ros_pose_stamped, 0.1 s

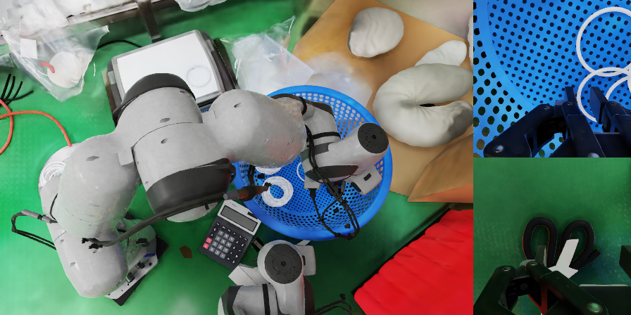R 202 -40 42, 6 0 -100, 13 99 1, 79. L 489 -45 45, -1 1 -100, 87 50 0, 23. Camera 124 23 1033, 25 19 -95, 60 -80 0
right_pose: {position: {x: 0.2020, y: -0.0402, z: 0.0423}, orientation: {x: 0.065, y: 0.997, z: 0.003, w: 0.030}}
right_gripper: {position: 0.0795}
left_pose: {position: {x: 0.4893, y: -0.0451, z: 0.0448}, orientation: {x: -0.499, y: -0.866, z: -0.001, w: 0.007}}
left_gripper: {position: 0.0234}

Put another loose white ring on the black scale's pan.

right_pose: {position: {x: 0.2020, y: -0.0402, z: 0.0423}, orientation: {x: 0.064, y: 0.998, z: 0.003, w: 0.030}}
right_gripper: {position: 0.0789}
left_pose: {position: {x: 0.4913, y: -0.0478, z: 0.0337}, orientation: {x: -0.497, y: -0.868, z: 0.005, w: 0.004}}
left_gripper: {position: 0.0235}
